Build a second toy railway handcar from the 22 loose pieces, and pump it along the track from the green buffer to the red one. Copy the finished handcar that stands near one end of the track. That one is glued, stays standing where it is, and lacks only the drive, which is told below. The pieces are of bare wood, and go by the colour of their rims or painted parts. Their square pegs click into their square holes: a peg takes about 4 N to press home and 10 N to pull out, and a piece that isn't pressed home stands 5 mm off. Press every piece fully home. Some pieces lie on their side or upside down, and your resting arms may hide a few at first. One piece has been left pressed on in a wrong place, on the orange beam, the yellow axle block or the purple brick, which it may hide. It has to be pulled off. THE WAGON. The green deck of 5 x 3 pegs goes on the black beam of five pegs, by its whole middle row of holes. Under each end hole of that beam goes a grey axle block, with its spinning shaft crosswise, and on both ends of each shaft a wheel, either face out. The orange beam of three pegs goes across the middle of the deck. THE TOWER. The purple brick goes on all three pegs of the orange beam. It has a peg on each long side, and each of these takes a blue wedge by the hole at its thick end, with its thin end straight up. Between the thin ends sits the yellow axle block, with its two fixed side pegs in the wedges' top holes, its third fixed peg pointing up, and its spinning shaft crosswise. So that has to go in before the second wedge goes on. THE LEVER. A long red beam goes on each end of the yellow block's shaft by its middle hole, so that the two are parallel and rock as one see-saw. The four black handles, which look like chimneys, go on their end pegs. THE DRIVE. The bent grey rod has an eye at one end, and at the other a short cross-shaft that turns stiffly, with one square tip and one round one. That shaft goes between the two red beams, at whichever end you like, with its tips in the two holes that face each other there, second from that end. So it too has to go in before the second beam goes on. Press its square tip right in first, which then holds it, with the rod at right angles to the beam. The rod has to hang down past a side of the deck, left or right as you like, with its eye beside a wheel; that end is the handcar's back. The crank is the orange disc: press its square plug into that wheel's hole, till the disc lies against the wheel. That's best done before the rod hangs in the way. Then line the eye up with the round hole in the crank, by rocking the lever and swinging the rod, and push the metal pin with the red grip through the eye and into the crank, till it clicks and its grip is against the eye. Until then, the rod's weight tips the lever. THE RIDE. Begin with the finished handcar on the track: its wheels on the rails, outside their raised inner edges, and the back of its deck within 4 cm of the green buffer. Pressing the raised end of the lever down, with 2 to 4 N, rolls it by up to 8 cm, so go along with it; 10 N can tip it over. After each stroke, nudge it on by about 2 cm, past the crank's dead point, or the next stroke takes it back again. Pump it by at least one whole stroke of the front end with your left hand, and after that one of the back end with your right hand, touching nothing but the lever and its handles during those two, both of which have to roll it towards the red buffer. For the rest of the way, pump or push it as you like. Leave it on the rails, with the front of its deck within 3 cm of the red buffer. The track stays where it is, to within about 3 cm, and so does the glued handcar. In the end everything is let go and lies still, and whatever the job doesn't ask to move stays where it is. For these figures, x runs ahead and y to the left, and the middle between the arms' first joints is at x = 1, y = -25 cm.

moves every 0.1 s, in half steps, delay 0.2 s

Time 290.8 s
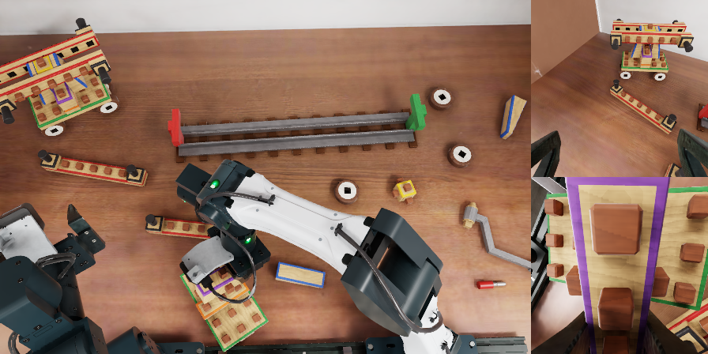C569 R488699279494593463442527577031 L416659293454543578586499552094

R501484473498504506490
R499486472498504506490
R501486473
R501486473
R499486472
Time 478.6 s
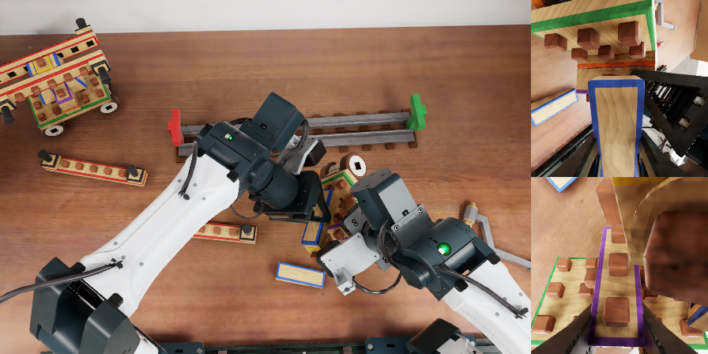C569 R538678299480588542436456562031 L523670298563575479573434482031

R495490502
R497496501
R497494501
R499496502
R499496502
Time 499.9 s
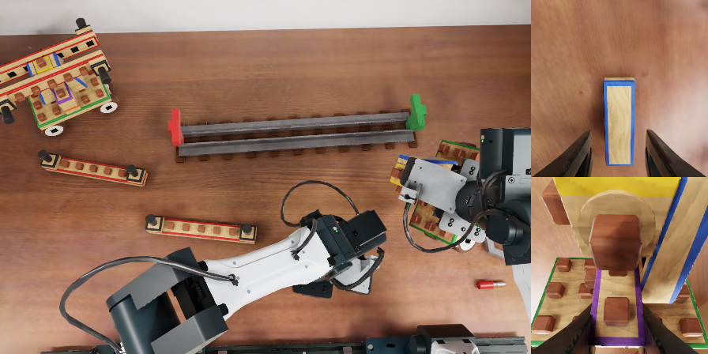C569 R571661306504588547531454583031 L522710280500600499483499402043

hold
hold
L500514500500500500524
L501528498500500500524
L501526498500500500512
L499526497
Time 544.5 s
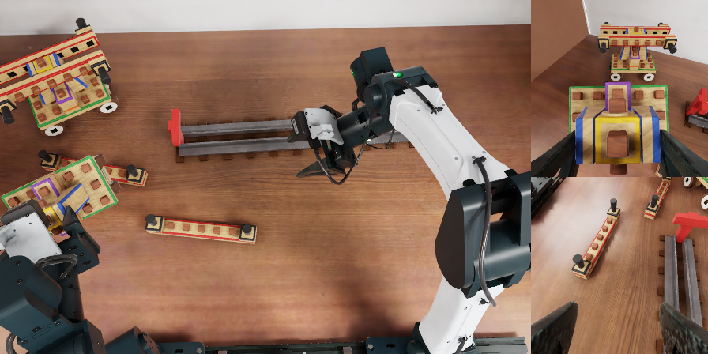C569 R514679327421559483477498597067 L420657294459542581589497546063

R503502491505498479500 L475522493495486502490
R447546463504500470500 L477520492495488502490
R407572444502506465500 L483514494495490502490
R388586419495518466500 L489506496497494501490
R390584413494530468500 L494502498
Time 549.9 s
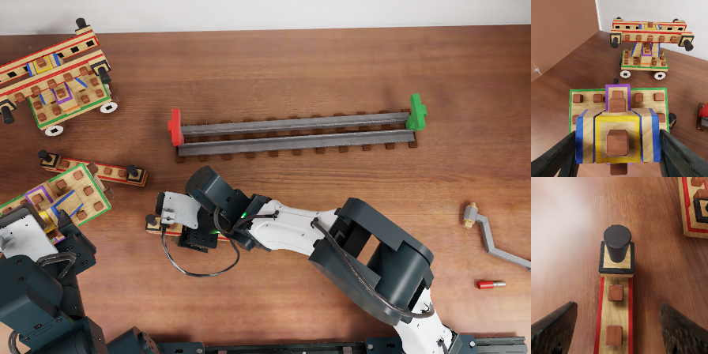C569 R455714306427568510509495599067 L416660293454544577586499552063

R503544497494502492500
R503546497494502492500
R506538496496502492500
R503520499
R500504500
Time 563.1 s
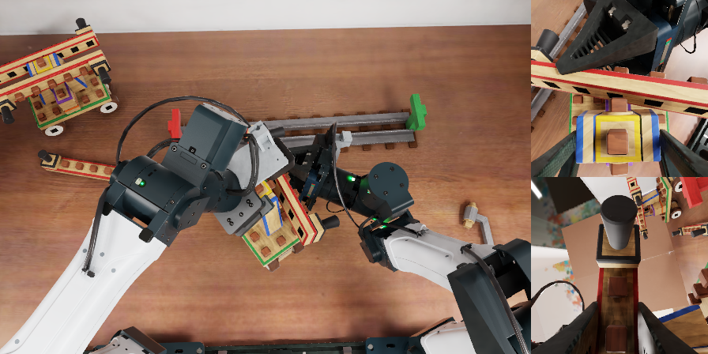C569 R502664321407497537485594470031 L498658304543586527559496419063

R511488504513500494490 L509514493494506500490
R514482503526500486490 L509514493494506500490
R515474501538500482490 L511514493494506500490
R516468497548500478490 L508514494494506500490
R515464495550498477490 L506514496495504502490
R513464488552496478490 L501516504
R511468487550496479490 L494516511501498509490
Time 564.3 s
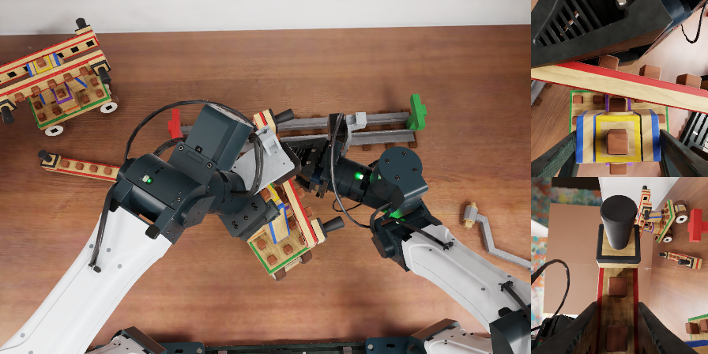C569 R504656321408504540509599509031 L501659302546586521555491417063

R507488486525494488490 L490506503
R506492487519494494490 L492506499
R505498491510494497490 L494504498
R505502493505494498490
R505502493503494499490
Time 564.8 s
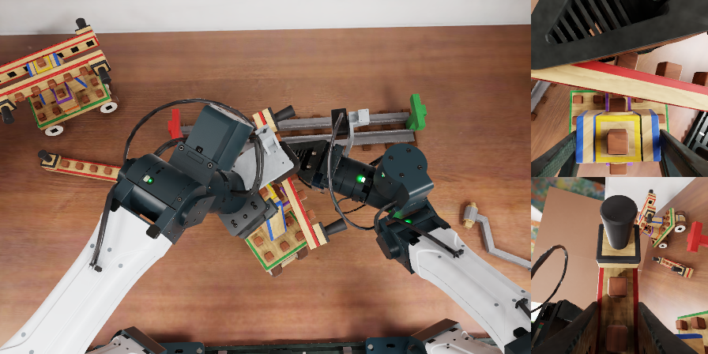C569 R505654320408506539516596522031 L500660303543587523556494417063

R505502493
R503502492
R504502495
R505502498
R504502499
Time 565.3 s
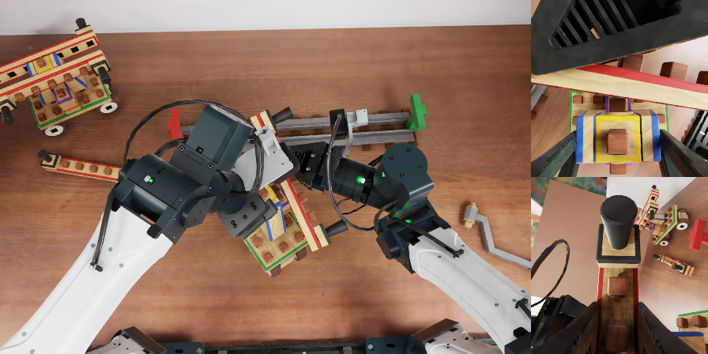C569 R504654319407506536515596524031 L500660303543587523556494417063

hold
R502504501
R502504501
R500504500
R500504500
hold
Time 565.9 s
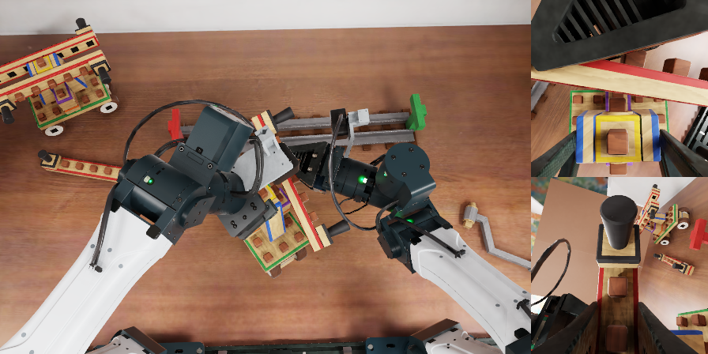C569 R505654319407505536515596524031 L499660303543587523556494417063

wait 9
R501508498490502492490 L499500502499500502490
R501512498481502487490 L497502503499498504490
R500502500484504486490
R497480508493504489490
R497470509501504492490 L499500504
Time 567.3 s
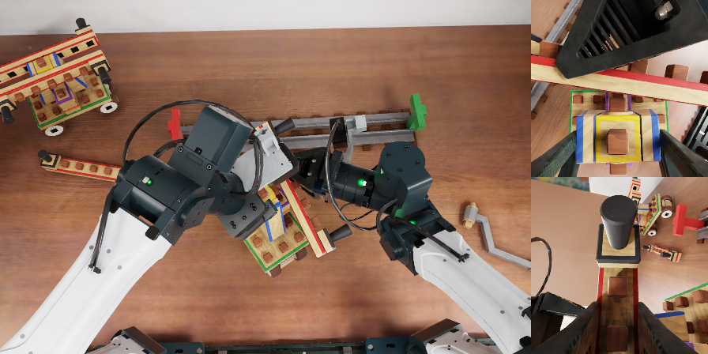C569 R506660317408519535523597508031 L499660303543587523556494417063

R495472509502504494490 L499500504
R494476506502502494490 L500500506
R490476505501500496490 L500498506
R490472505505500498490 L502498505
R490472505505500498490 L502498505
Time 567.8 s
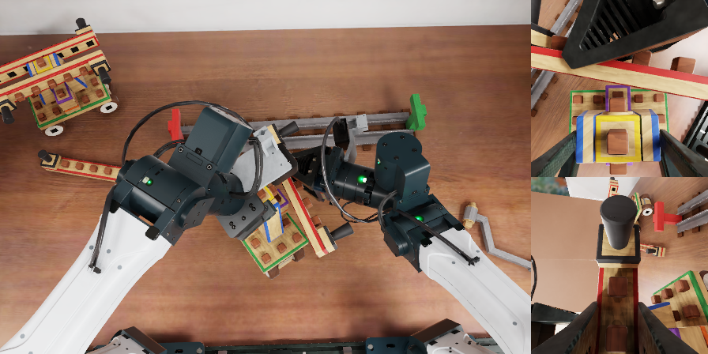C569 R507661317411528536530595500031 L499660303542588523557494418063

R488476504506498500490 L502496505
R485478507508498501490 L503494503
R484480509508498501490 L503494503
R483484511508498503490 L501496503
R483486513508498503490
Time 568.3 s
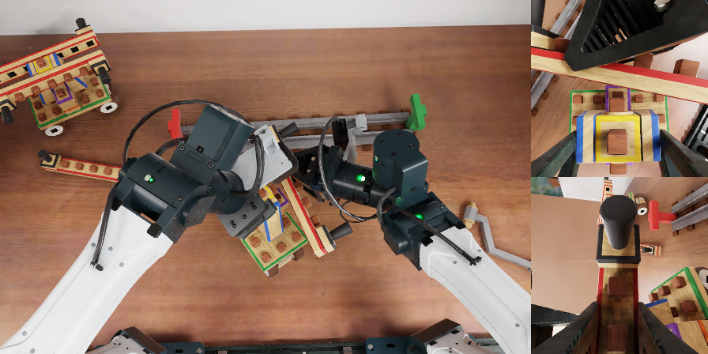C569 R507662317412530536532595498031 L499660303542588523557494418063

R481492512506498502490
R482498511
R484498509
R487496508
R487496508
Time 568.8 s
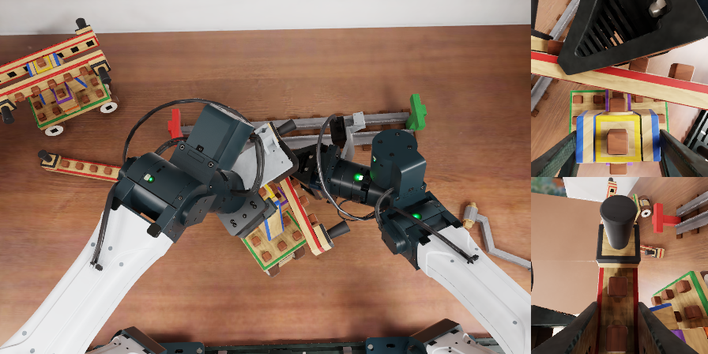C569 R506661318412528537531595501031 L499660303542588523557494418063

R487496508
R487496508
R489494507
R494490506
R497492503
R499496502
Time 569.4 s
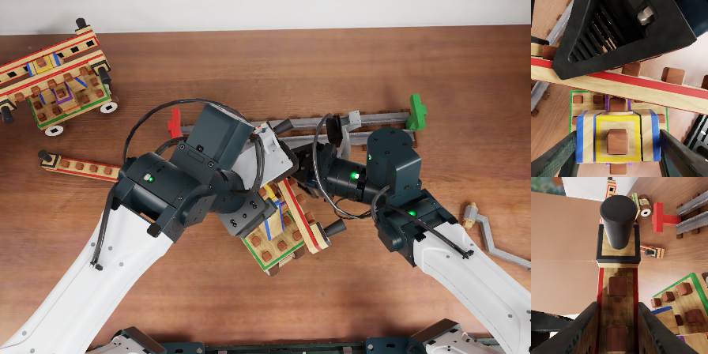C569 R504661319411528537531595501031 L499660303542588523557494418063

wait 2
R498502499
R497504501
R495506502
R495510502
R493512502
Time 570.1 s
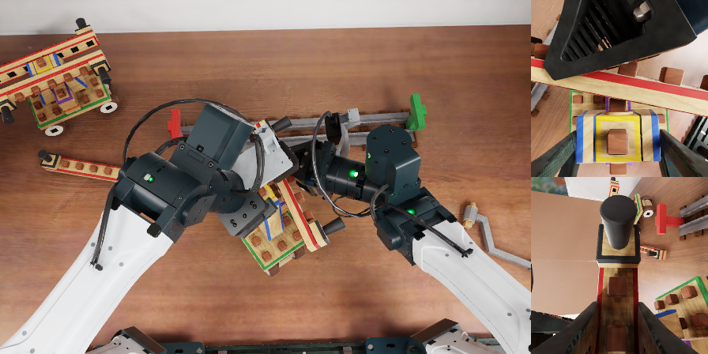C569 R504660319411528537531595502031 L499660303542588523557494418063

R494514504
R495516502
R497518503
R497518503
R495522502 L503498497
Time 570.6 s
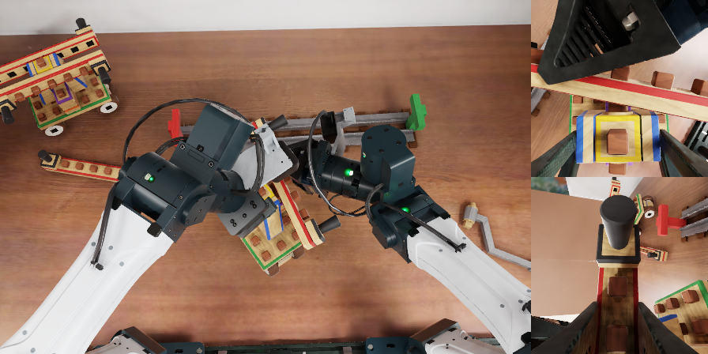C569 R502661320411527537530595504031 L499660304541588524558495418063

R497520501 L504498495
R499520497 L506498496
R501518498 L506496494498502495490
R501518498 L506496494498502495490
R501518498 L506496494
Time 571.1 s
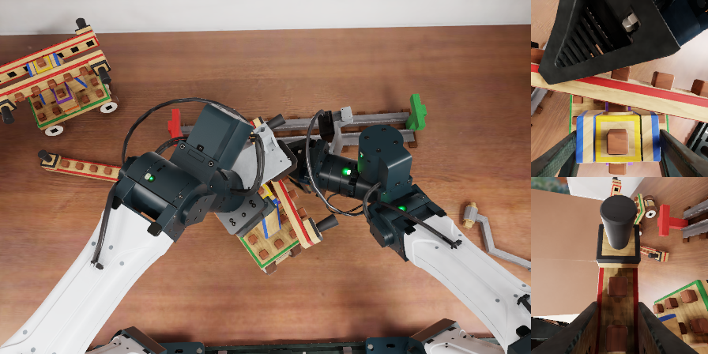C569 R502662321411526536530595504031 L498660304540588524558496419063

R501518498 L506498494
R501518498 L506498494
R501518498 L506498494
R503516499 L506498494
R503514499 L506498494
R503512499 L506498494
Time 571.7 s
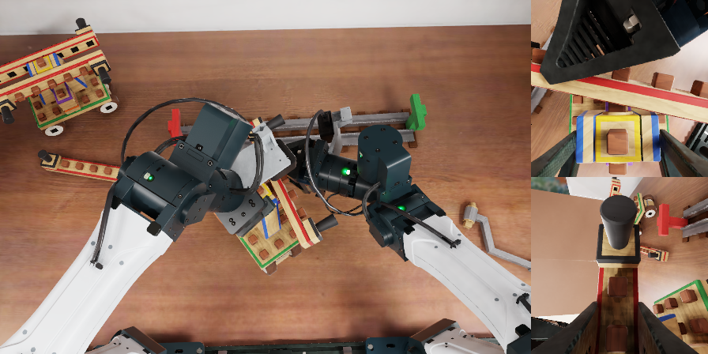C569 R501662321410526536530595503031 L498660304540588524559495419063

R503512499 L506498494
R503514499 L506498494
R503516499 L506498494
R503518499 L506498494
R503522499 L506498494
R503524499 L506498494
R505526498 L506498494
R505524498 L506498494
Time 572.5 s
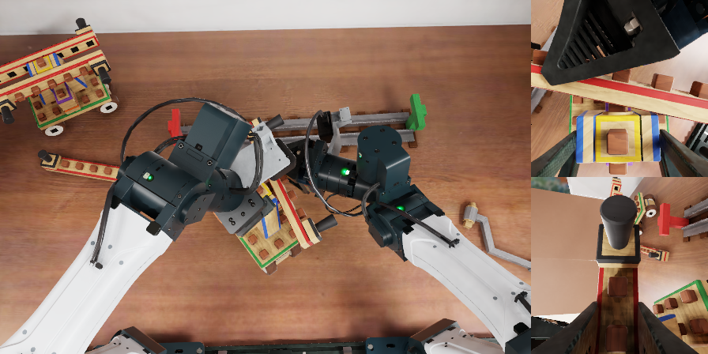C569 R501662321410526536529596504031 L498660304540588524559495420063

R504524499 L508498494
R504524499497502497490 L508498494
R504524499497502497490 L508498494
R504524499495502496490 L508498494
R507524498496502494490 L509498493
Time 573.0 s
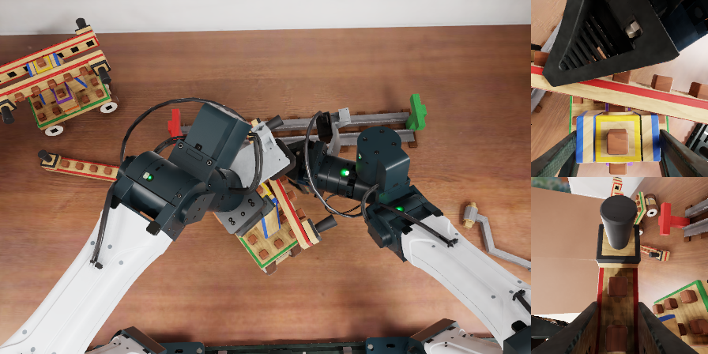C569 R501662321410525536528596505031 L498660304540588524559495420063

R507524498496502494490 L508498494
R506524500495502496490 L509498493
R503516499491502501490 L511494493502506494490
R498510499485500507490 L513492492503508492490
R497510497481496512490 L513492492503508492490
R496512494480492516490 L514492490503508492490
R495510490478486520490 L518492489501510492490
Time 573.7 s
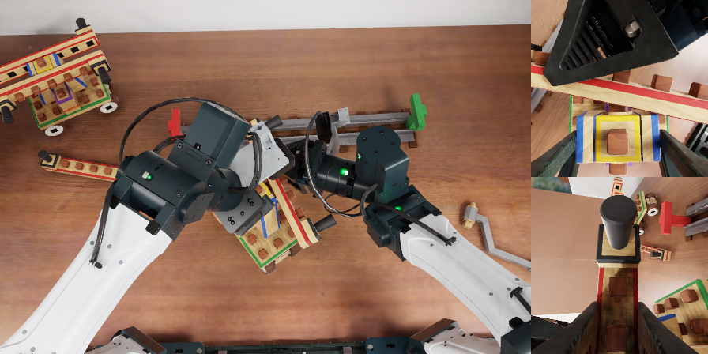C569 R500663321409523535526597502031 L497660305539589525560496420063

R494510487478482520490 L519492488501510492490
R493510485476480519490 L521492488501510492490
R493510483476478519490 L521492488501510492490
R492510480476476519490 L521492488501510490490
R492510480474476519490 L523490489501510490490
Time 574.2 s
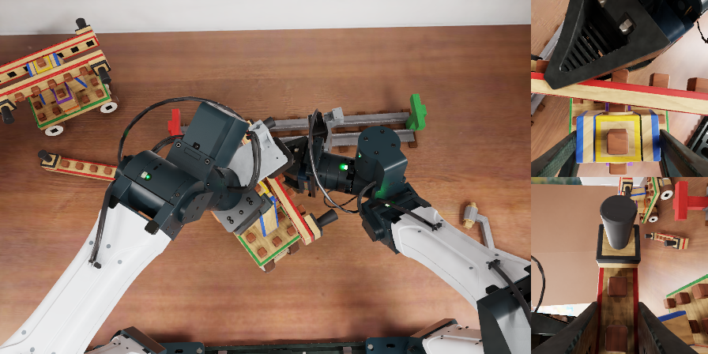C569 R498663321404513524512599496031 L497660305539588525560496420063

R488508466476472515490 L531486490503514486490
R487508457478470509490 L538482494503514484490
R486508455481472506490 L540480495504516482490
R487508453487476502490 L539480497506516483490
R485506450492478499490 L543478498507516481490
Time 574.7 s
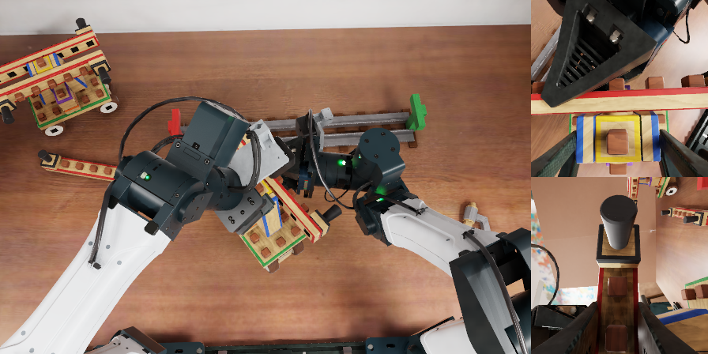C569 R497663319401503511502599489031 L498660305542587525560494420062

R486504444495476496490 L547476499507518479490
R483504439497474497490 L549474498507518479490
R483502439499474497490 L551472499509518480490
R482500441504474495490 L549472500509518480490
R482498441506474494490 L549472500509518480490
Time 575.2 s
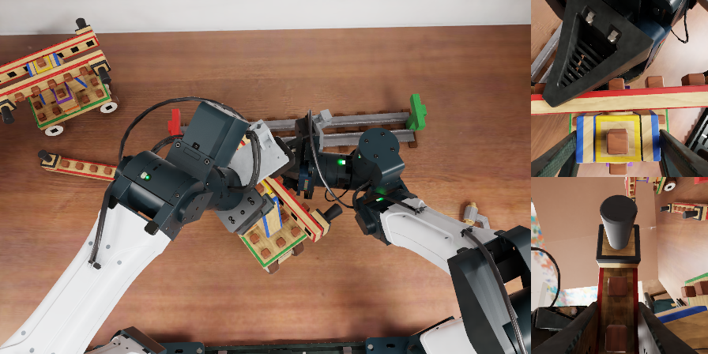C569 R497663319401504511502599485031 L498660305542587524560494420062

R482496443507478498490 L548472502509518480490
R482496443506480502490 L547472504509518480490
R482500443502478505490 L547472504509518480490
R480502442497474508490 L547472504511518481490
R477504443495468502490 L545474503511516481490
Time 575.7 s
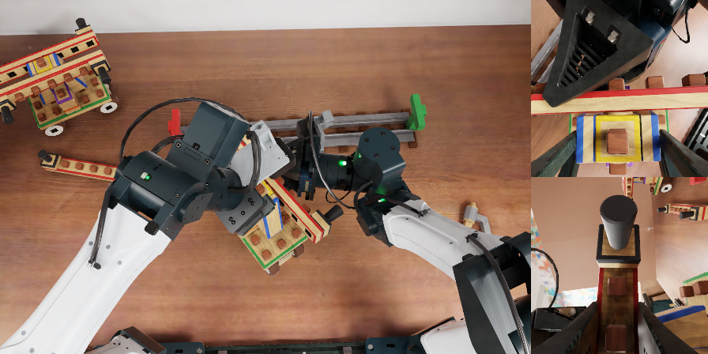C569 R497663318401505513503599486031 L499660304543587524559493420062

R477504445495464496490 L545474503511516481490
R477502443498468495490 L545474503511518481490
R479498444503474499490 L545472503511518481490
R480496442504474499490 L548472502511518481490
R482498443504474499490 L548472502511518481490
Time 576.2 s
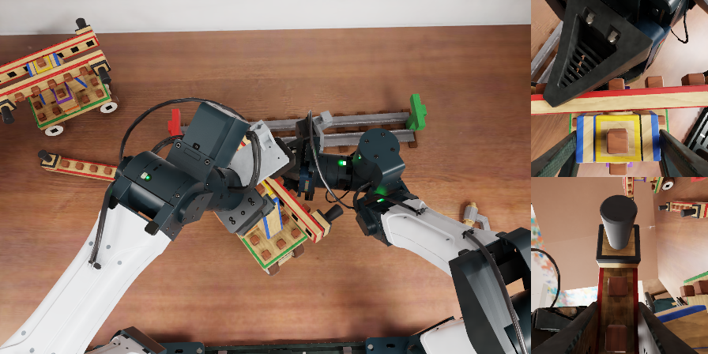C569 R497664318401505511503599484031 L498660304542587524559493420062

R480496442504474499490 L548472502511518481490
R479498444504474499490 L548472502511518481490
R480498442504474499490 L548472502509518480490
R480498442504474499490 L548472502511518481490
R480498442504474499490 L548472502511518481490
R482496443504474499490 L548472502509518480490
R485498459504482499490 L538478501507516486490
R490500469504488499490 L530484498506514489490
R491500478504492499490 L525486496505512491490
R491500482505494498490 L523488495505512493490
R494502487505498498490 L518490496504510495490
R496500492505500498490 L515492495504510495490
R499502496505502498490 L511494493505508498490
R501502503503506497490 L507496492503508499490
R504502508503508497490 L503498491502506501490
R503502510503508497490 L503500491502506501490
R503502510505508498490 L505498493504506501490
R503502510505508498490 L503498492504506501490
R505502510505508498490 L505498493504506501490
R506502508505508498490 L505498493502506501490
R506502508505508498490 L505498491502506501490
R506502508503508497490 L505498493502506501490
R506502508503508499490 L505498493502506501490
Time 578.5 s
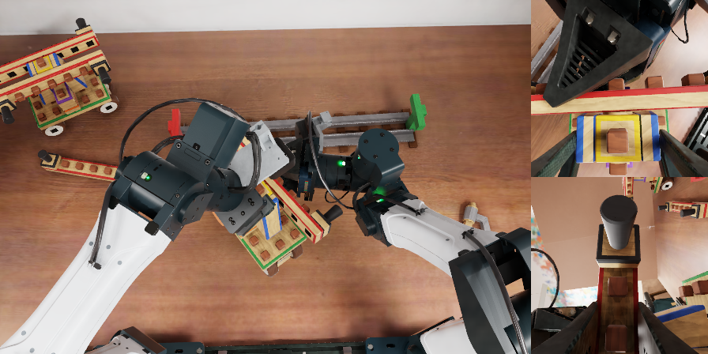C569 R497664318401505511503599484031 L498660304542588524560493420062

R506502508503508499490 L505498493502506501490
R504502508503508499490 L505498493502506501490
R505496510513510506490 L505498493502506501490
R505490510523510514490 L505498493503506499490
R503496510516510510490 L503498492502506501490
R503506510499508504490 L503502492
R503508510494508500490 L503502492
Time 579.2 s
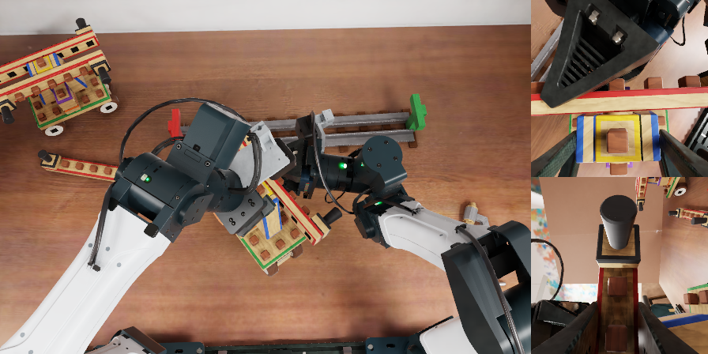C569 R497662318401497512497600497031 L498659304542587525559494420062

R503508510496508499490 L503502492
R503508510496508499490 L505502493500506500490
R503508510496508499490 L503502492
R503508510496508499490 L503502492
R503508510496508499490 L503502492
R503508510496508499514 L503502492
R504508508496508499512 L503502492
R503508510496508499510 L503502492
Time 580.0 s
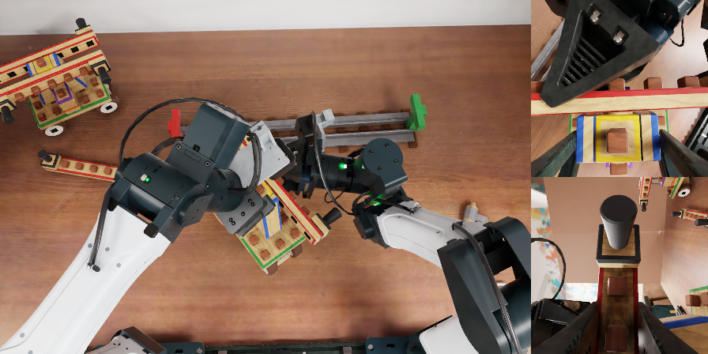C569 R497662318401497512497600496031 L498659304542587525559494420062

R504508501 L488504504502496505490
R504506495 L475508517505490510490
R502504494 L474508519506490513490
R531502490 L478510516505490510490
R558502484 L480508514505492510490
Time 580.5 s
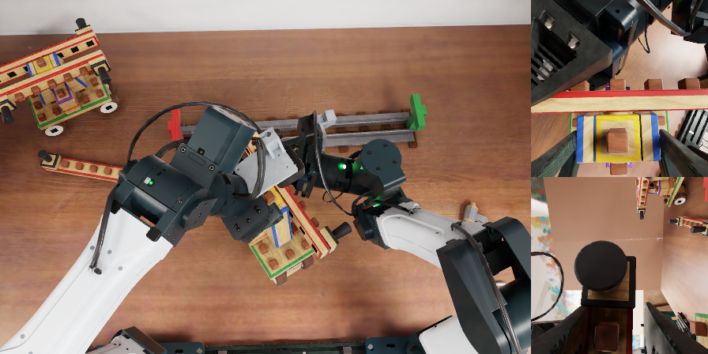C569 R497663320402498517497600494042 L502659301547586520553490416062

R598498504505510498500 L485506512502492507490
R624480526512522496500 L489504507501494504490
R635470556518538491500 L521496514500504500490
R634474572522548486500 L551490524501514498490
R638478578524554479500 L587482537501524496490
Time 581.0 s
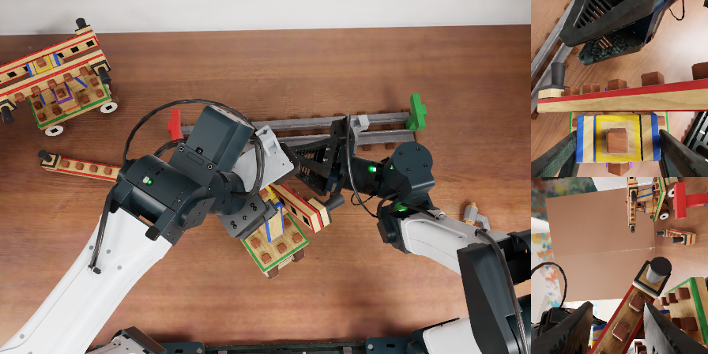C569 R516667326405503532499599489042 L499659303543587523556495417062

R645478582526560473500 L613478546503532497490
R655470577528562467500 L627482538504536495490
R661462573530564462500 L630486533505538493490
R669456561528564457500 L632496523503538492490
R675456550525562452500 L634502517503538492490
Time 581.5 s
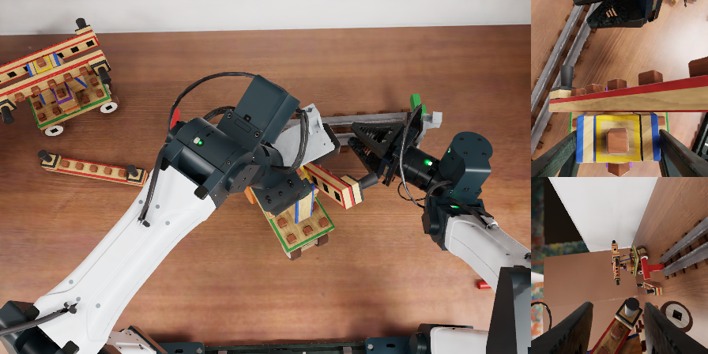C569 R545672338426518565511598485042 L517657312545587519543497410062

R680458531518560447500 L633512506501540492490
R681460516513558445500 L633516500501540492490
R673460497509552444500 L632524491501538492490
R666458486507548443500 L632532487501538492490
R641456477503540448500 L628540479501538492490
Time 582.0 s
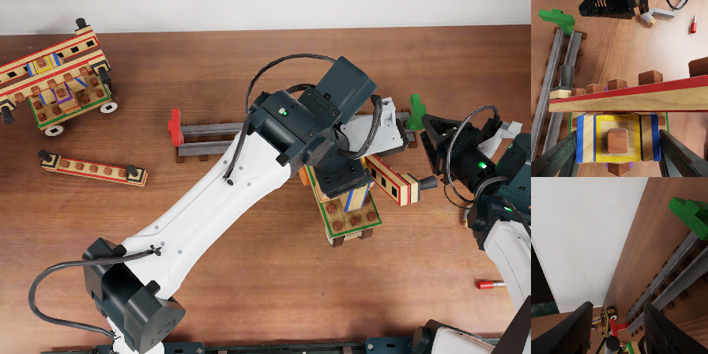C569 R579676341465538585529591471042 L541661316550586510523499403062

R622454477501532454500 L625548476501536490490
R580450490508520465500 L602558476501530490490
R549446500513510475500 L577564478501524492490
R525448507514504484500 L547558480498516495490
R519448507513502488500 L524562481494512498490
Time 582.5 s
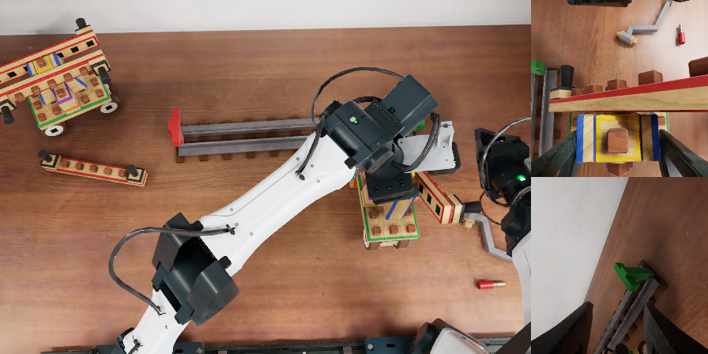C569 R597677336490549586540581458042 L561671314555584504505502400062

R517448506513502488500 L513556481491510501490
R516448508514502490500 L510538478491508501490
R514454507512500491500 L513518481494508498490
R509474505508500496500 L515514482494508498490
R501488503 L515512482494508498490
